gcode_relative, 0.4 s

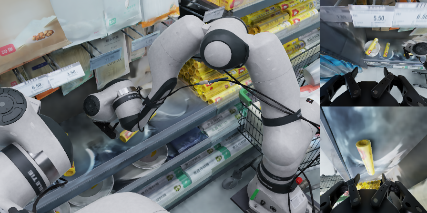R 571 -116 99, 29 -61 -73, 96 18 23, 78. L 353 361 412, 51 1 -86, 2 -100 -1, 89. Camera -264 384 1052, 58 -45 -68, -61 -79 0

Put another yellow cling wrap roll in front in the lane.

T1 G91 G1 X-10.7 Y31.1 Z-13.0 A1.7 B4.3 C2.2 S77.8
